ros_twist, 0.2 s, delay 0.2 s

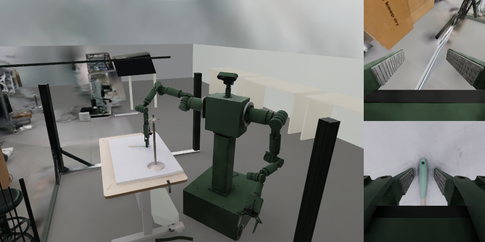R 311 -660 19, 0 0 -100, 81 58 0, 45. L 603 437 -125, 74 3 -67, 2 -100 -3, 85. Base. Camera 1738 804 994, -75 -56 -34, -60 80 0

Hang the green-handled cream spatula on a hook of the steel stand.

right_twist: {linear: {x: -0.001, y: 0.001, z: -0.013}, angular: {x: 0.00, y: 0.00, z: 0.00}}
right_gripper: {position: 0.045}
left_twist: {linear: {x: 0.000, y: 0.000, z: 0.000}, angular: {x: 0.00, y: 0.00, z: 0.00}}
left_gripper: {position: 0.085}
cmd_vel: {linear: {x: 0.000, y: 0.000}, angular: {z: 0.00}}
